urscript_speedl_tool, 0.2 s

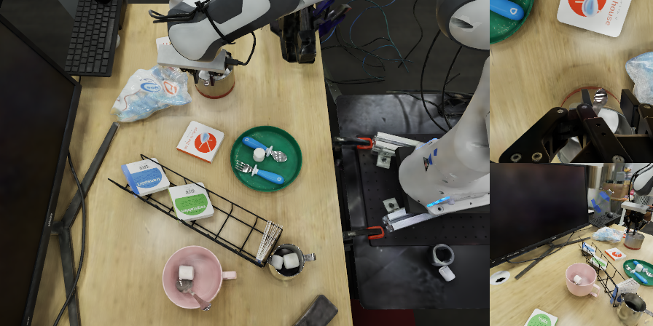R -100 721 509, -1 100 -7, -99 0 15, 36. Camera 851, 0 93 37, 100 0 0

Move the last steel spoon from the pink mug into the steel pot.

speedl(in_tool([0.005, -0.002, -0.055, 0.01, 0.00, 0.00]), a=5)
rq_move(151)
